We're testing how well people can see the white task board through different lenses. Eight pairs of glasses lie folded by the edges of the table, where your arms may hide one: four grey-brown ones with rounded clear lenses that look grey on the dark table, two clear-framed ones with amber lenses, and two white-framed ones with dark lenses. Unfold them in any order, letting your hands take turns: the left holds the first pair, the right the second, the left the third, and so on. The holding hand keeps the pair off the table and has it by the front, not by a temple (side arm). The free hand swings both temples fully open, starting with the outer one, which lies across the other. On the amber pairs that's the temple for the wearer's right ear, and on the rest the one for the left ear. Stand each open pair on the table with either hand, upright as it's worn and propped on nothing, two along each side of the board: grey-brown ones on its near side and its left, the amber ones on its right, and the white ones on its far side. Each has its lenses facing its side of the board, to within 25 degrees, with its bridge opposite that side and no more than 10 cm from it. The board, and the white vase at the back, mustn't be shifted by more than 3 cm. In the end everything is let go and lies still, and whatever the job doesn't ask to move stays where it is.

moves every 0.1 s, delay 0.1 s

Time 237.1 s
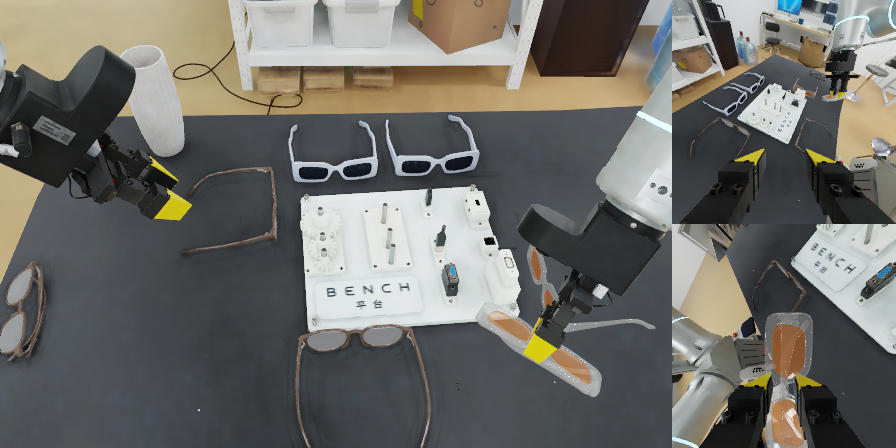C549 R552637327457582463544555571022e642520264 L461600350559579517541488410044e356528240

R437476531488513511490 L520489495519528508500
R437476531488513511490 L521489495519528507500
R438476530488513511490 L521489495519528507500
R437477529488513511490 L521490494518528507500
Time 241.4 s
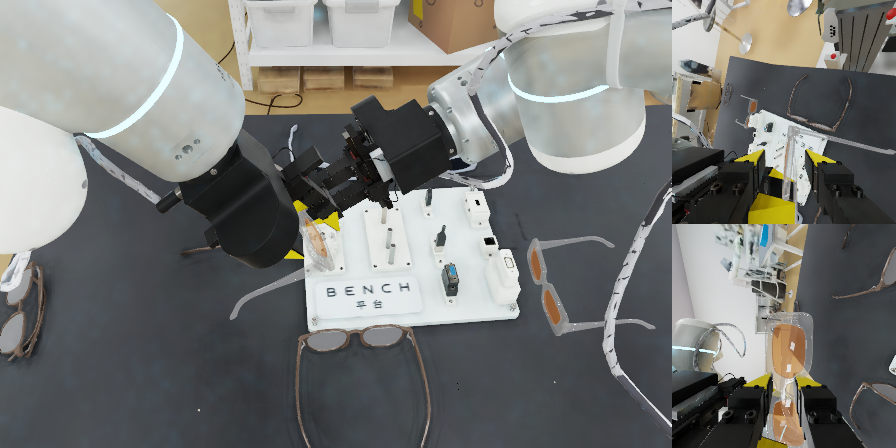C549 R489612354413537467535593513022e615528292 L496613345551584519422554469044e358546279

L497507479
L493495490
L488485495
R500499503 L482476508
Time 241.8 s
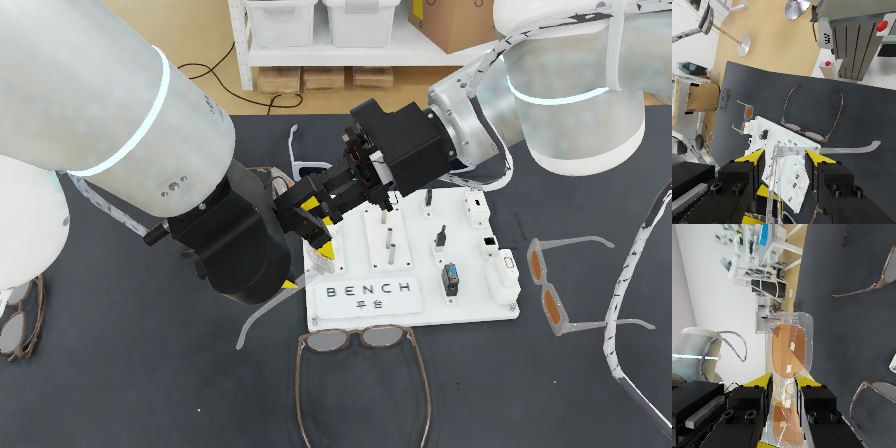C549 R489613354413537467535593513022e615528292 L494613339550584518421553470044e356543274

R500499502 L478472520
L475477545
L475483563
L483490559
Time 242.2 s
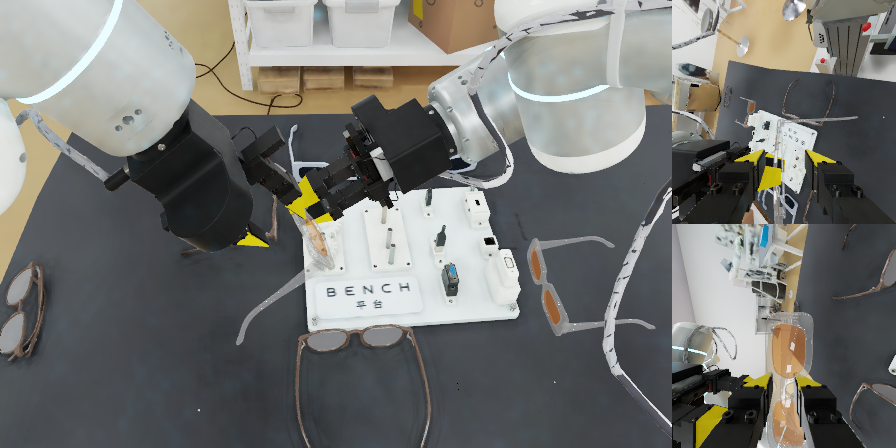C549 R489612355413537467535593513022e615528292 L486605349550585518420553471044e355541270

L490493547
L498496524
L500497510
hold
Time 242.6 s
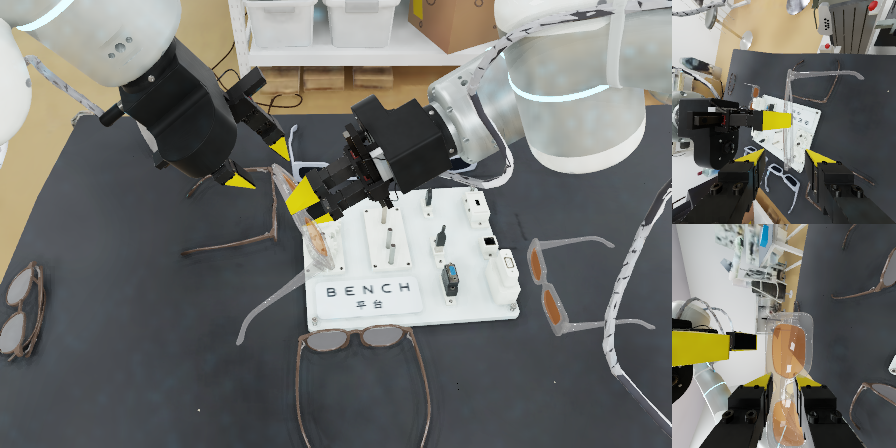C549 R489612355413537467535593513022e615528292 L482602363550585518421553469044e356545276

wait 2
L510503502502501498500
L520506505503502496500
L521513503501502497500
L516516503
